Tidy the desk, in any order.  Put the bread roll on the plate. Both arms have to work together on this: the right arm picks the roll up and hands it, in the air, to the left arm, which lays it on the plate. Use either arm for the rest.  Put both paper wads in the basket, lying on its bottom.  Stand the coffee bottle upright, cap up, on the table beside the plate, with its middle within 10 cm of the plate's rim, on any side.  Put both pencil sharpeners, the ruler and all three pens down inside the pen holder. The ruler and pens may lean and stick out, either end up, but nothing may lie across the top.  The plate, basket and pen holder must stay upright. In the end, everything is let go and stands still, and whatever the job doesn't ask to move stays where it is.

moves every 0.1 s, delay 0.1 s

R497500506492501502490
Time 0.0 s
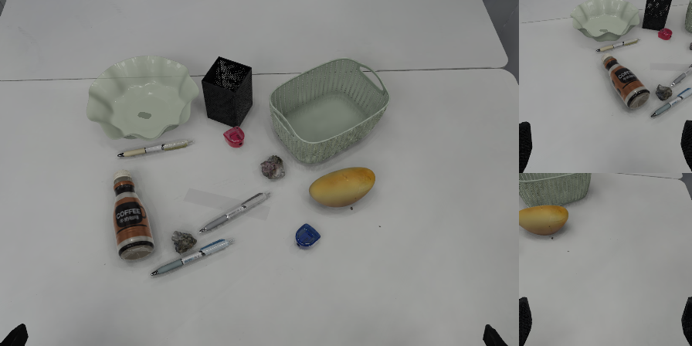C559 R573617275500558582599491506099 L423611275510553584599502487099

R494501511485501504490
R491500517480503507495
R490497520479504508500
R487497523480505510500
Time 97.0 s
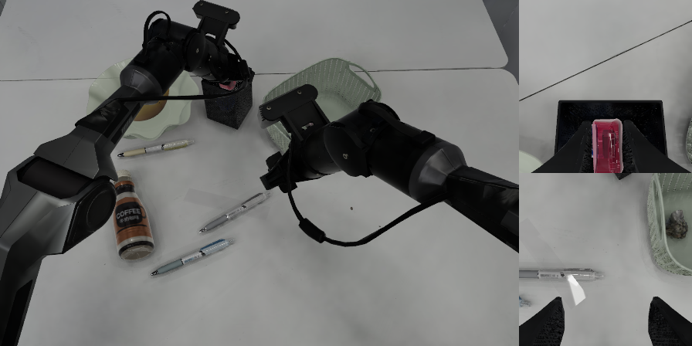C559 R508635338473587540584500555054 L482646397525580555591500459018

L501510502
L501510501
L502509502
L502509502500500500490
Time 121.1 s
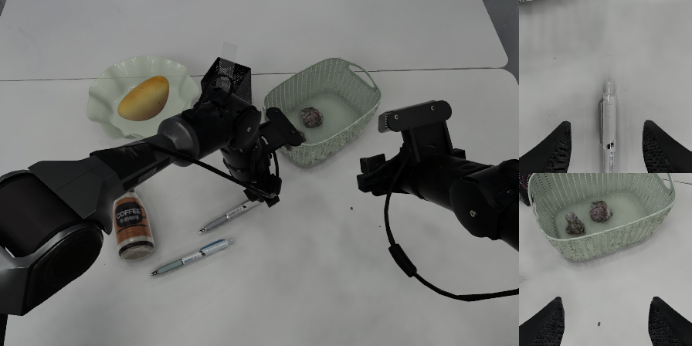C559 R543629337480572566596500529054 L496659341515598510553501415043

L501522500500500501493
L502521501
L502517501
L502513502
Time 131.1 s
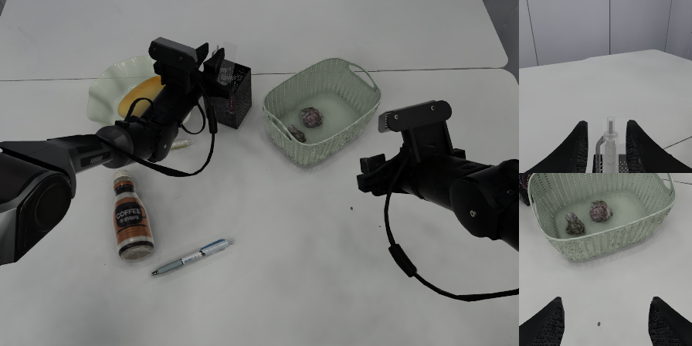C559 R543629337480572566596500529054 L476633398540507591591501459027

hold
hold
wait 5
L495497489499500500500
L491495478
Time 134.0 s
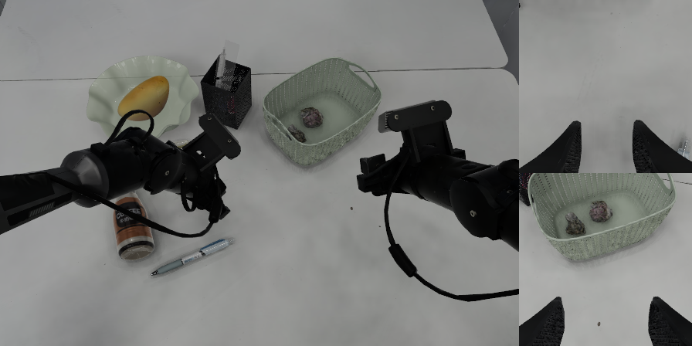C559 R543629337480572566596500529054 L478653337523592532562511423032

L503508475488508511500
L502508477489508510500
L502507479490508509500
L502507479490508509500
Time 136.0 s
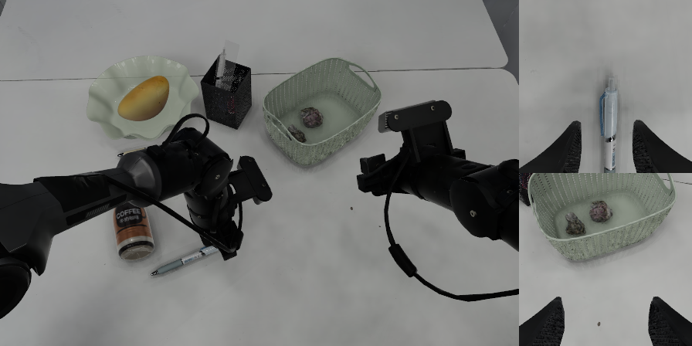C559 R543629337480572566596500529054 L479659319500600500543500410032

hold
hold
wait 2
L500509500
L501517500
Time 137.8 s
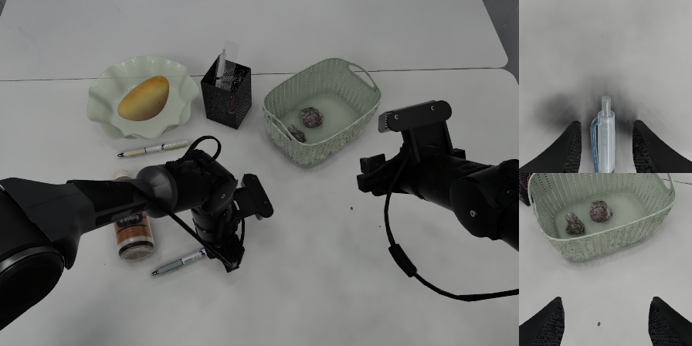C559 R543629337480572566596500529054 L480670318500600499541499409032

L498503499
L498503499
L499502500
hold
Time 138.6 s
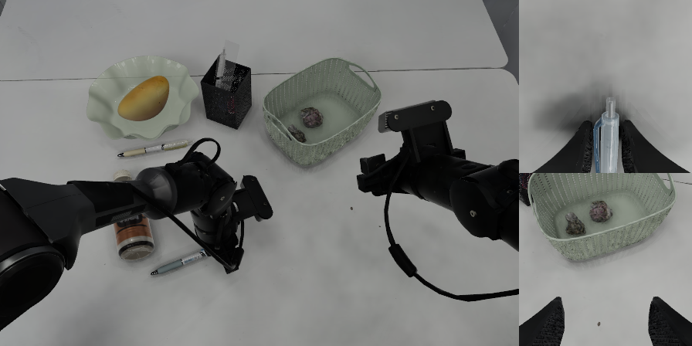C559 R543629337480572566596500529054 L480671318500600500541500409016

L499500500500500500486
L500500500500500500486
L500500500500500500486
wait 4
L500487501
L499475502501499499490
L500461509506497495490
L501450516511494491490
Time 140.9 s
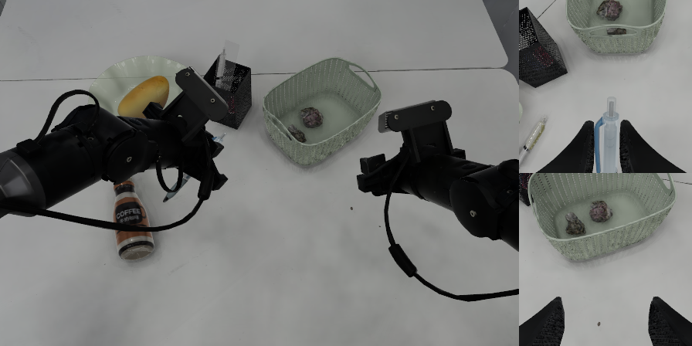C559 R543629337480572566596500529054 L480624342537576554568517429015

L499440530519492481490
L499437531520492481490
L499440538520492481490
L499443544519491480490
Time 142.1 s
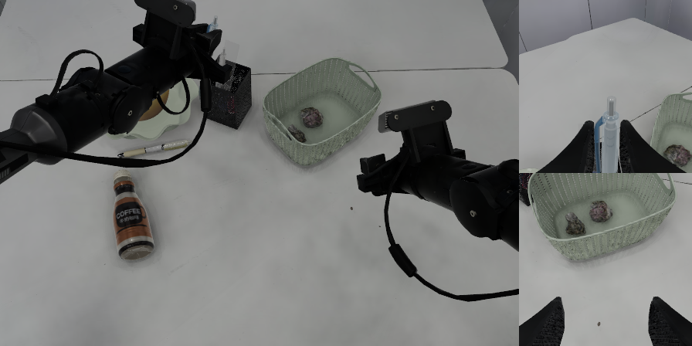C559 R543629337480572566596500529054 L479605378543532585588508453015

L499495528506497493490
L499493526507497493490
L499492524507498493490
L499492520506498494490
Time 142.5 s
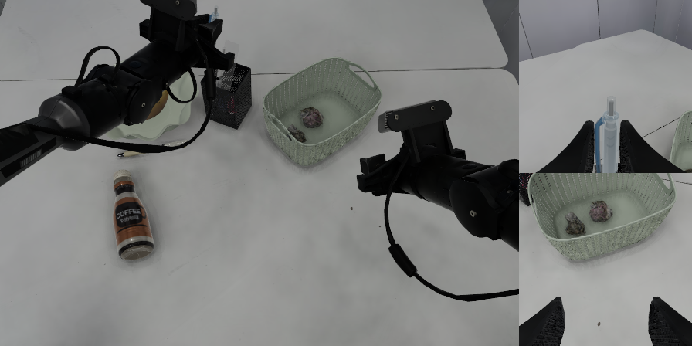C559 R543629337480572566596500529054 L479608387541526587590505456015

L499491517505498494490
L499490515505499495490
L499490513505499496490
L499490512505499496490
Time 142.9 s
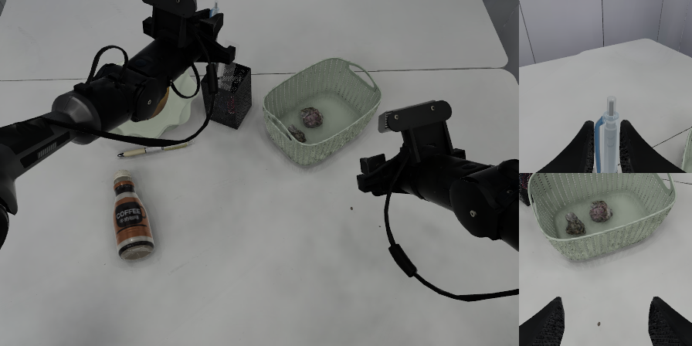C559 R543629337480572566596500529054 L479610391541522589591503458015

L500491512505499496490
L500490512505499496490
L499489509504499496490
L499489506503499497490
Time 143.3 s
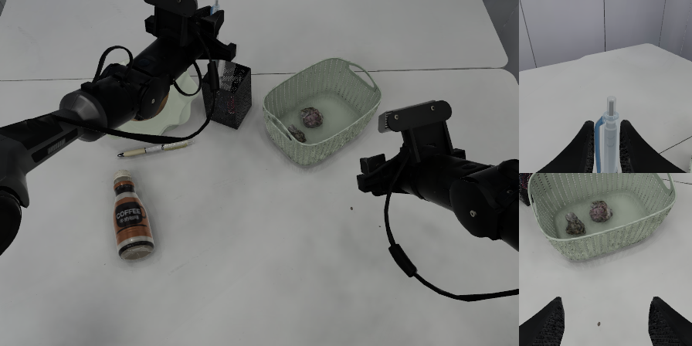C559 R543629337480572566596500529054 L479611394541519589591502458015

L499488504503499497490
L499488503503499497490
L499488503503499498490
L499488503502499498490
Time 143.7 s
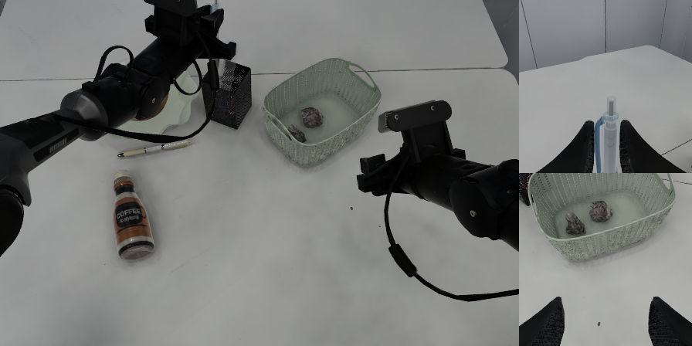C559 R543629337480572566596500529054 L479610395540519590591502459015

L500491503
L500494501
L500498500
hold
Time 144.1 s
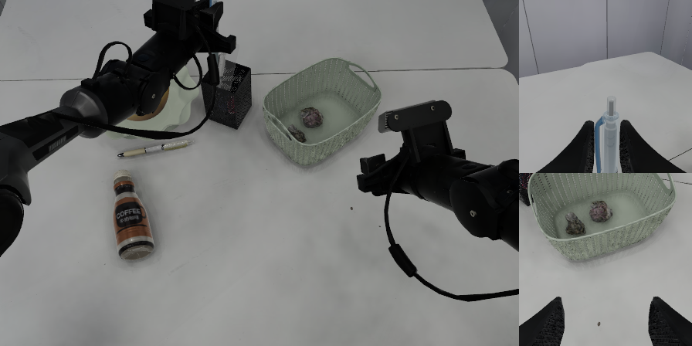C559 R543629337480572566596500529054 L479608396540516590591501459015

hold
L499515500500500500509
L497530499
L498531499
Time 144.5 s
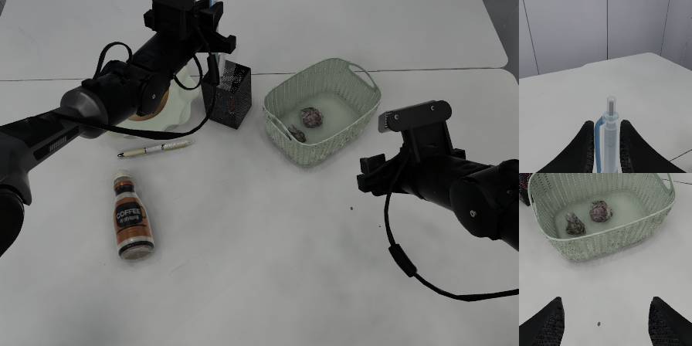C559 R543629337480572566596500529054 L479609396540516590591501459015

L497537499
L497535498
L497533498
L498524498
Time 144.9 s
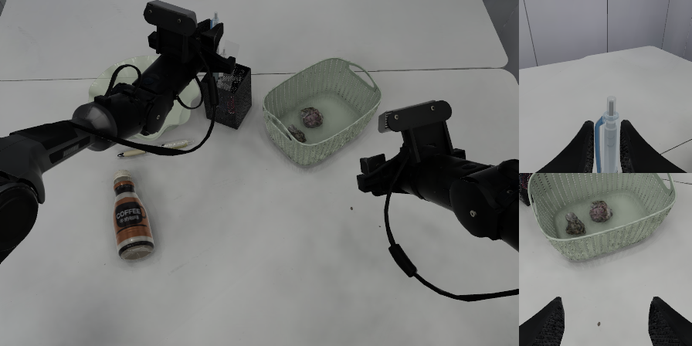C559 R543629337480572566596500529054 L478619395540516590591501459015

L498521498
L498519498
L498519498
L498519498
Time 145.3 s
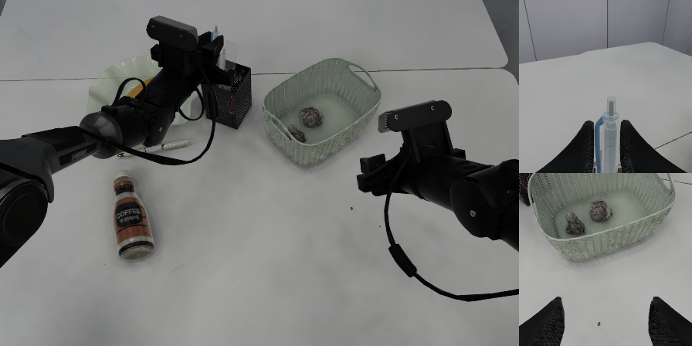C559 R543629337480572566596500529054 L478625395540515590591501459015

L498517498
L498515498
L498514498
L498515498
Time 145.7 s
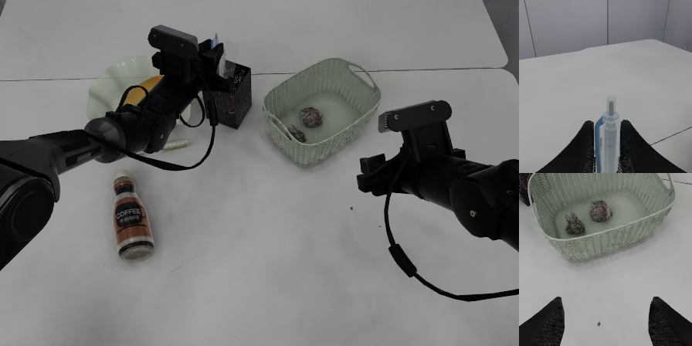C559 R543629337480572566596500529054 L477628395540515590591501459015

L498514498
L498511498
L499508498
L499506498
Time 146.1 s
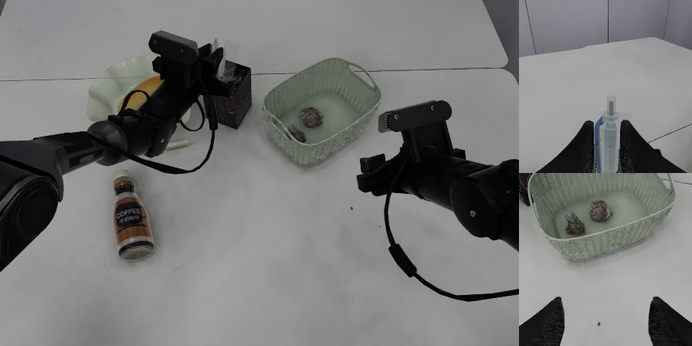C559 R543629337480572566596500529054 L477631395540515590591501459015

L499506498
L500505498
L500504499
hold
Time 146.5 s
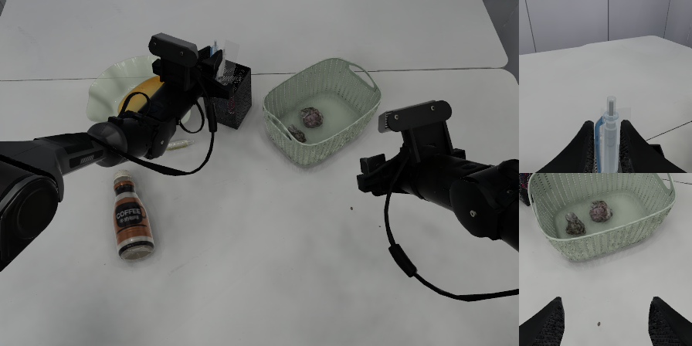C559 R543629337480572566596500529054 L477632395540516590591500459015

hold
hold
L500500500500501500518
L500499500500500500518
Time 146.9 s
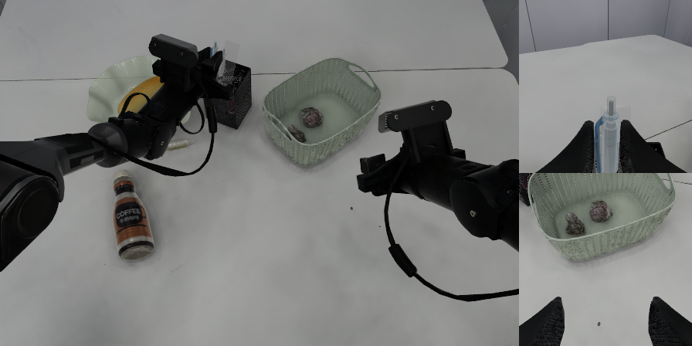C559 R543629337480572566596500529054 L477632395540516590591501459019

L500500500500500500509
hold
hold
hold
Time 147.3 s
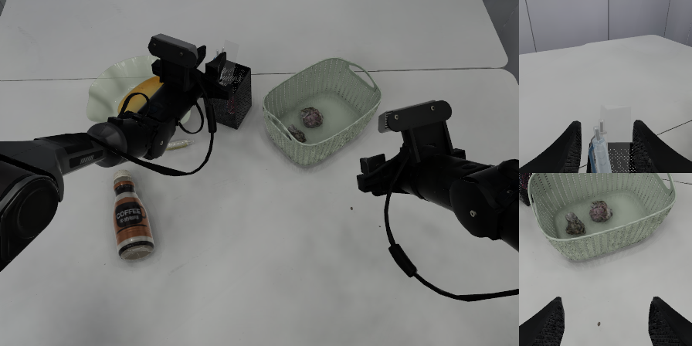C559 R543629337480572566596500529054 L476632395540516590591501459032

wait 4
L495495489
L490491478
L483481474495496495500
L477469476492493490500
L474467482489490486500
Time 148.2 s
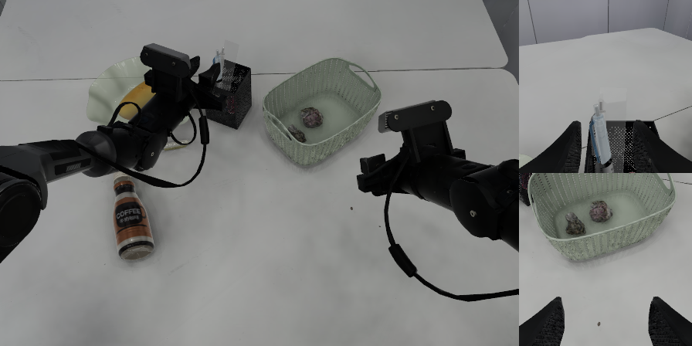C559 R543629337480572566596500529054 L473631388539520590592498460032

L472473485486488484500
L471485486483487483500
L470493486482487483500
L470498485482487483500
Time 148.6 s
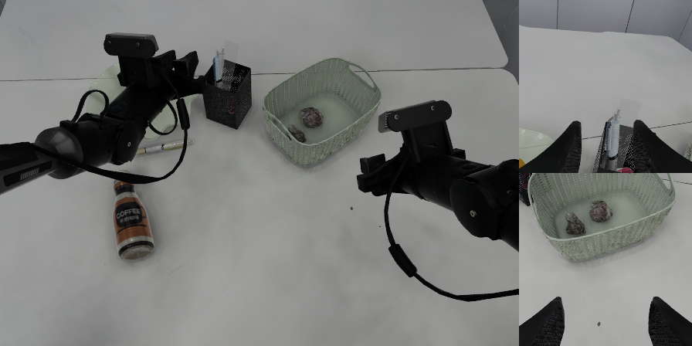C559 R543629337480572566596500529054 L464623383531527591594479474032

L470499484482487484500
L471499484483487483500
L472499484484487483500
L473500484484487482500
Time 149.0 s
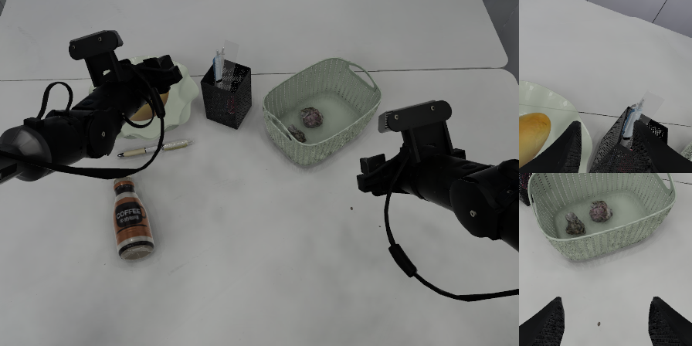C559 R543629337480572566596500529054 L454623378523540589591460494032

L473500484484487482500
L474499484485487482500
L474499483486487482500
L475499483486487482500
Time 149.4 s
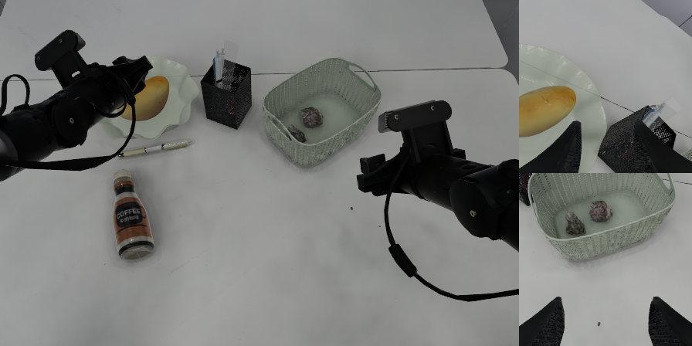C559 R543629337480572566596500529054 L445623374518550585581444516032

L476499483487487481500
L477499484487487481500
L477499484487487481500
L479501484487488482500
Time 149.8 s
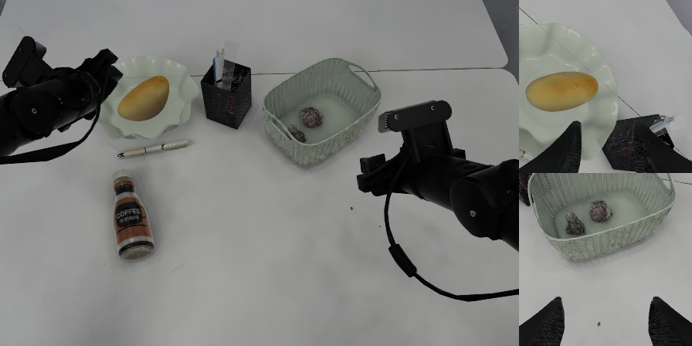C559 R543629337480572566596500529054 L436624369516559579564433537032

L482503486487489482500
L488509489486489481500
L493513492486490481500
L497516495486491481500
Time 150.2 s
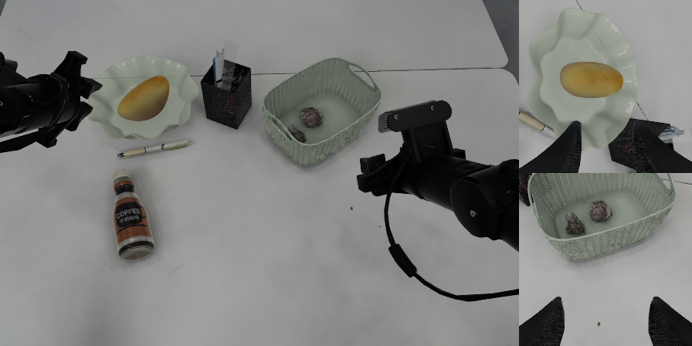C559 R543629337480572566596500529054 L429627365517567572545430555032

L498521497485491481500
L499524497484491480500
L499524497484491480500
L500523497484491480500
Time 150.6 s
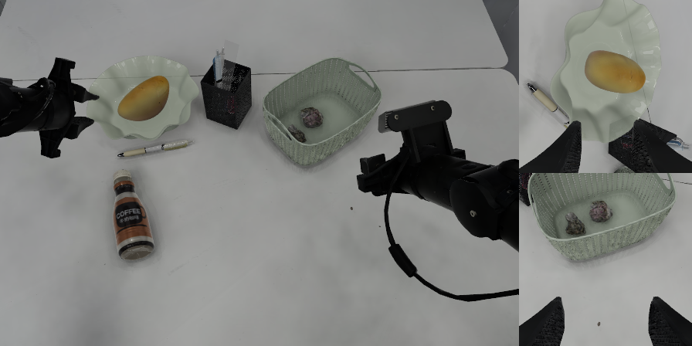C559 R543629337480572566596500529054 L427634364523575562524433571032

L500522497484492480500
L500521497484491480500
L501521497485491480500
L501520497485491480500
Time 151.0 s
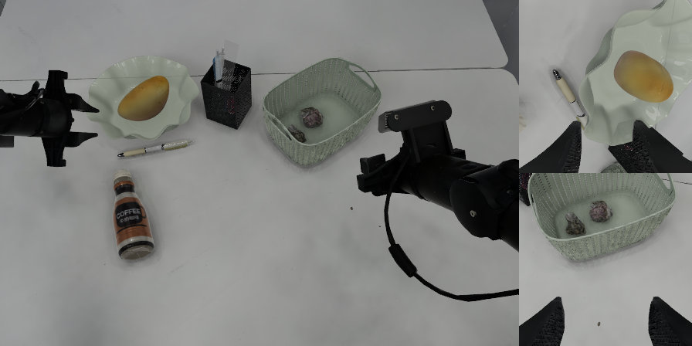C559 R543629337480572566596500529054 L425643363532579552502445583032

L501520497485491480500
L501519497485491479500
L502519497485491479500
L503511498490494485500
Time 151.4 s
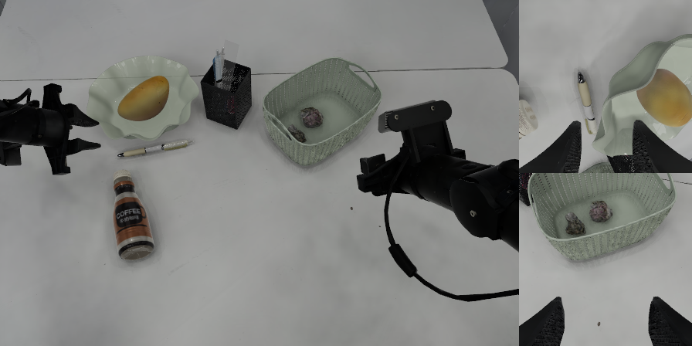C559 R543629337480572566596500529054 L424651362542580543482461590032

L504509498492495486500
L503508499492495487500
L503508499492495486500
L503504499494497489500
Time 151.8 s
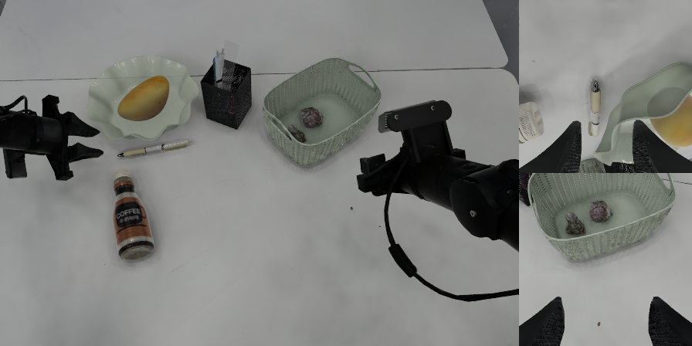C559 R543629337480572566596500529054 L423656361549578539471473592032

L504503499495498491500
L504502500495498491500
L504504500495497490500
L503504499494497489500
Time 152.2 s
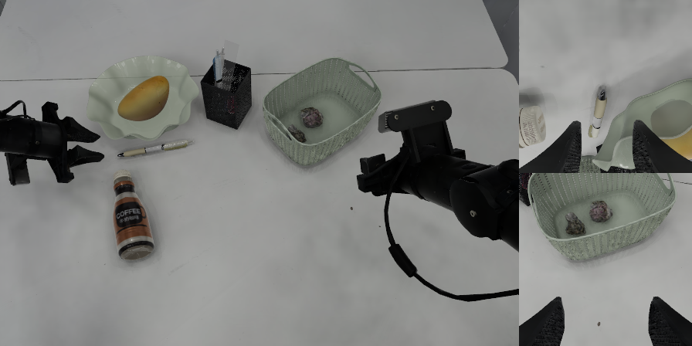C559 R543629337480572566596500529054 L423659361554576536465481592032

L503504499494497489500
L504501500496498492500
L504498500498499494500
L505496500499500496500
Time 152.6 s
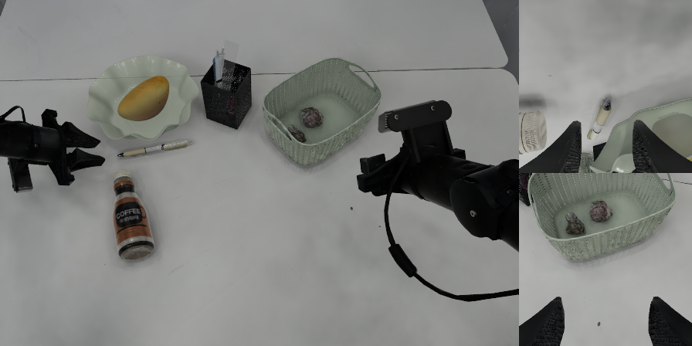C559 R543629337480572566596500529054 L422661360558574534460489591032

L505495500500501496500
L505495500500501496500
L505495500500501496500
L503496500
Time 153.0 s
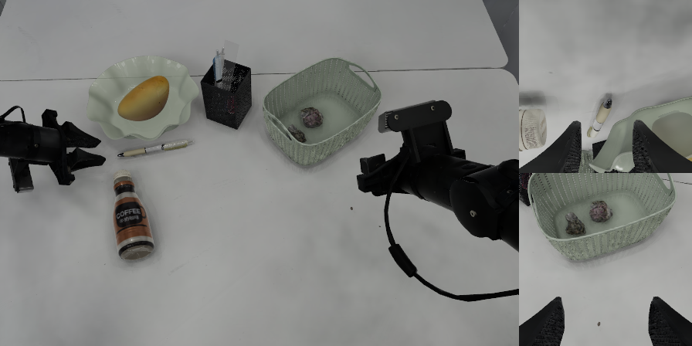C559 R543629337480572566596500529054 L423661360559573534460490591032

L502498501
hold
hold
hold
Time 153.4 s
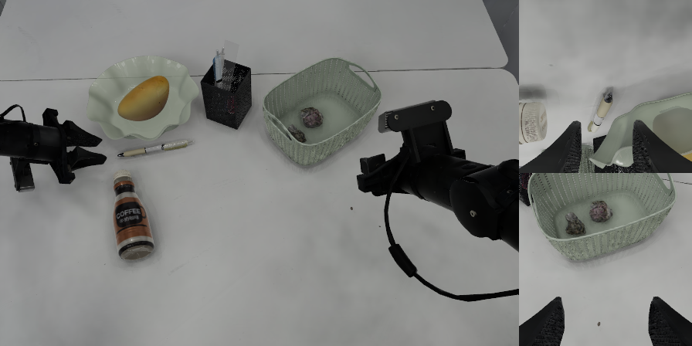C559 R543629337480572566596500529054 L423660360560572534460491591032

hold
L507507504500500500487
L512514507500500500487
L514517509500500501494
L511512507
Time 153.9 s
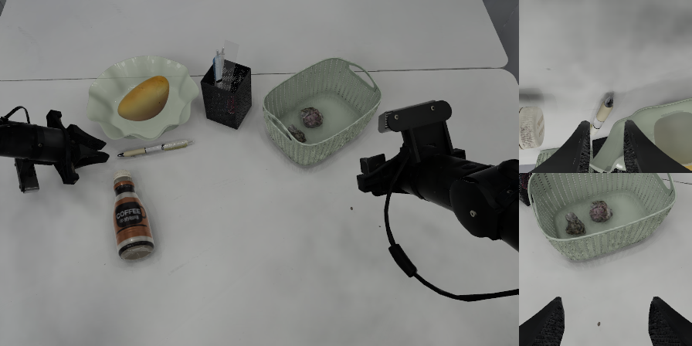C559 R543629337480572566596500529054 L425663361561572534459492591020

L509510507
L507509508
L507509508
L507508507
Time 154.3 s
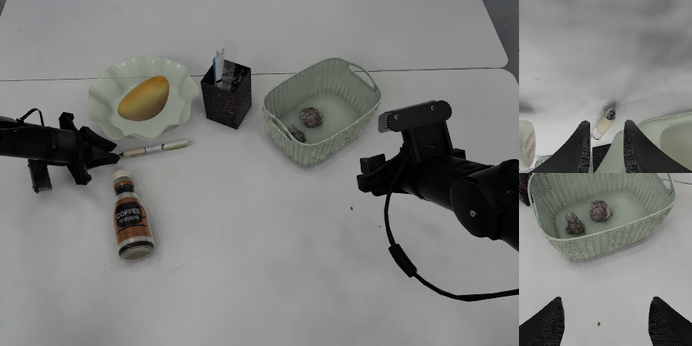C559 R543629337480572566596500529054 L428666363561572533460492591020

L507508506
L507507505
L506507505
L505507505
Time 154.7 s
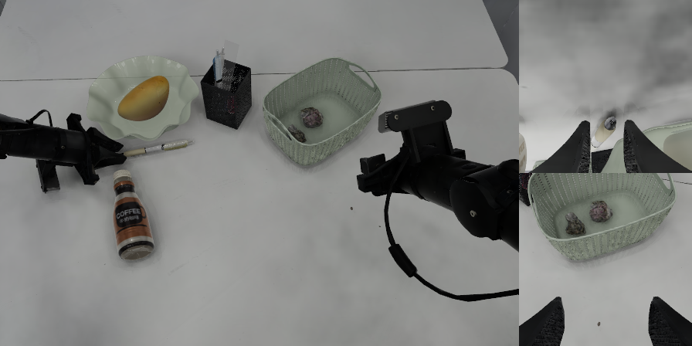C559 R543629337480572566596500529054 L430669364561572533460492591020

L504505504
L503503503
L502502502
L501502502
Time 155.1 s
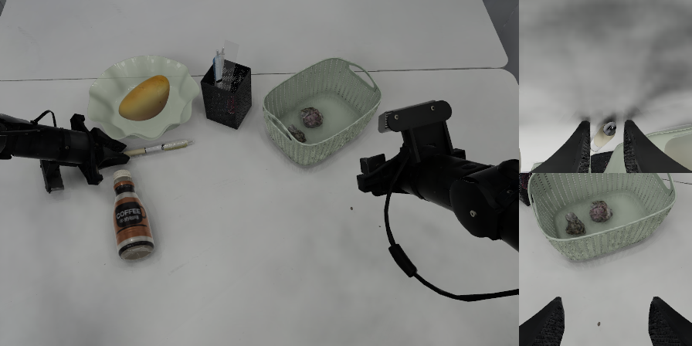C559 R543629337480572566596500529054 L431669365561572533459492591020

L501502502
L501502502
hold
hold
hold
